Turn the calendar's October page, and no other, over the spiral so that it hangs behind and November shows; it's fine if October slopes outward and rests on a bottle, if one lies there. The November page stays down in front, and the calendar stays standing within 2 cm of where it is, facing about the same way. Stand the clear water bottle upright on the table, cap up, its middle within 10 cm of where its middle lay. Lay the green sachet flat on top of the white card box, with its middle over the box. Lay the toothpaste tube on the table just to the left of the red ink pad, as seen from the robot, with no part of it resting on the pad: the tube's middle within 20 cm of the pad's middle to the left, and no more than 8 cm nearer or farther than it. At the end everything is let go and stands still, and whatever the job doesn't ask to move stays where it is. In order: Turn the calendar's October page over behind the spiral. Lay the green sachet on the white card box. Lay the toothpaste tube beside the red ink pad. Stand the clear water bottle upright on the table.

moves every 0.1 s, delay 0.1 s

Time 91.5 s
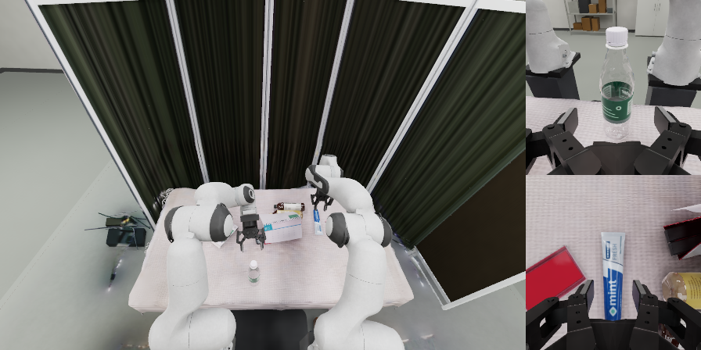C546 R589762441498593463400499503044e583664352 L491751370512537408401499487085e450649348

hold
hold
hold
hold
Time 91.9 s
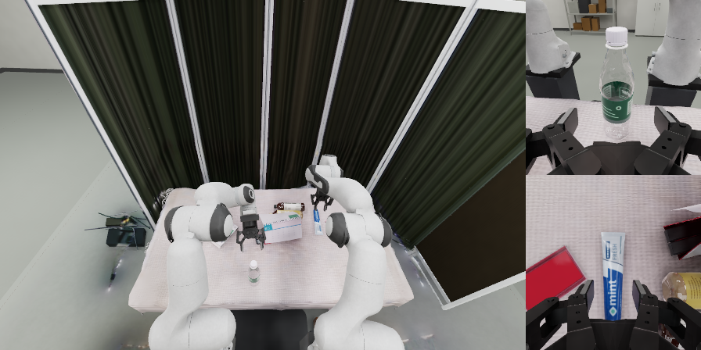C546 R589762441498593463400499503044e583664352 L490751370512537408401500487085e450649348

done
